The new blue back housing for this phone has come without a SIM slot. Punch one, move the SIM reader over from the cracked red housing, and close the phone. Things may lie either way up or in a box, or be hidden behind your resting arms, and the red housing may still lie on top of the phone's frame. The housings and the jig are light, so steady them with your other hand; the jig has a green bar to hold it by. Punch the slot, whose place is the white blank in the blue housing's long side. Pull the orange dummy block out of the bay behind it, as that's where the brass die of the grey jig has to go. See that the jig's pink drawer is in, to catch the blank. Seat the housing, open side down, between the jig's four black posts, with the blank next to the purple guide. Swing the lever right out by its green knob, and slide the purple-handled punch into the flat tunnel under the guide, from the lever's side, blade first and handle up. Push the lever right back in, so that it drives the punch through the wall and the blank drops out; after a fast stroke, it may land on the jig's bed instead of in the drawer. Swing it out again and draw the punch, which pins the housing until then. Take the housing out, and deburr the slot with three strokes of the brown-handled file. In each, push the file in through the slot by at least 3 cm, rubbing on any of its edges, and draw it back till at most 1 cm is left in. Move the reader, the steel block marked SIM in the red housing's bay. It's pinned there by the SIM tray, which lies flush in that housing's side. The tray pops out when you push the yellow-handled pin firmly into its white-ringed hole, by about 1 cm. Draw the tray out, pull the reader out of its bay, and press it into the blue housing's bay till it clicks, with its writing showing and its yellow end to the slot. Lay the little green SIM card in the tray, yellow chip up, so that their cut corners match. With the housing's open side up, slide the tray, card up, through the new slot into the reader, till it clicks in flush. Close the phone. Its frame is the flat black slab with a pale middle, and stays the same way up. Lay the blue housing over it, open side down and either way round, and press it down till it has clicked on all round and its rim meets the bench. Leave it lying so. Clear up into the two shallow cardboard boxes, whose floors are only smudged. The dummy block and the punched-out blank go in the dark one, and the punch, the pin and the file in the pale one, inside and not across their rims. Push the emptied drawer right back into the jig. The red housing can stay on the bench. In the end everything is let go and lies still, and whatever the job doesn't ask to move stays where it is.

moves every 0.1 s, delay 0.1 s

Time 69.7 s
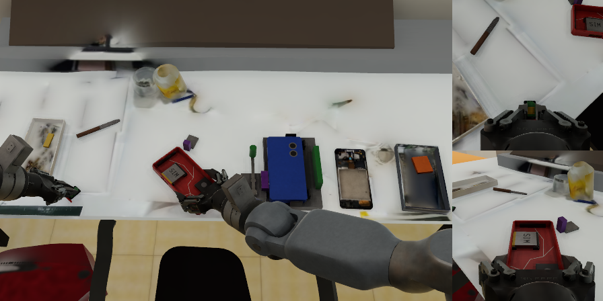C558 R471742384443553563574501567084e578654294 L407741377533587537575500434014e375652262

hold
hold
hold
hold
L500500500500500500514
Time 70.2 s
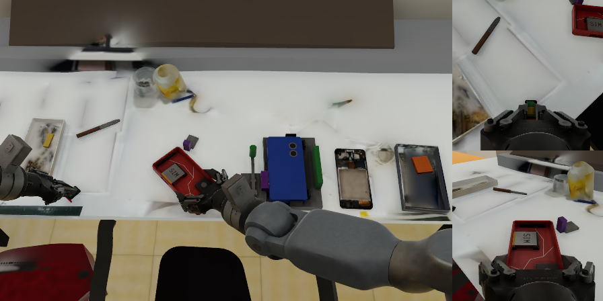C558 R471742384443553563574501567084e578654294 L406741377533587537575500434014e375652261

L500500500500500500505
hold
hold
hold
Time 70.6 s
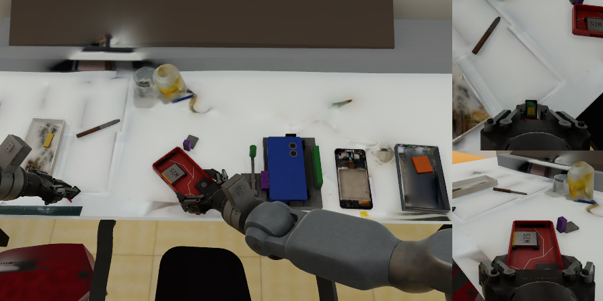C558 R471742384443553563574501567084e578654294 L406741377533587537575500434020e375652261

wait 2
L500496500500500500508
L500492500500500500508
L501493500500500500506
L502497500
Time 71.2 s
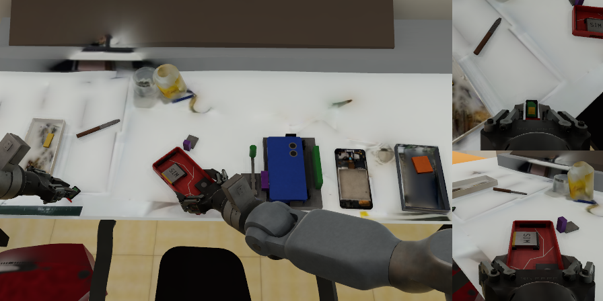C558 R471742384443553563574501567084e578654294 L406739377533587537575500434026e374651261

hold
hold
hold
L499501499500500499474
L498502498501500499474
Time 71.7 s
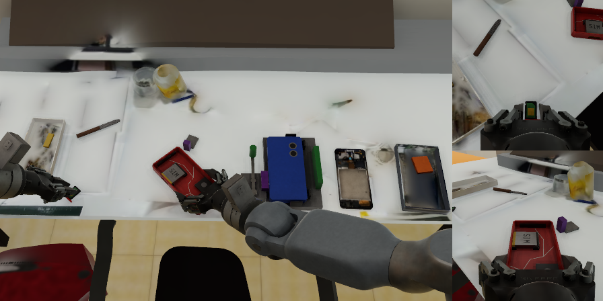C558 R471742384443553563574501567084e578654294 L406739377533587537575500434022e374651261

L497503498500500500483
L499502499
L501503500
L502506500
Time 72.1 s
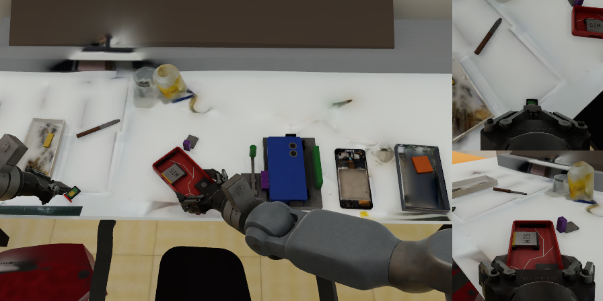C558 R471742384443553563574501567084e578654294 L405739376533587537575500434000e374651261

L501507499
L500508499
L500507499
L501507499e499495502
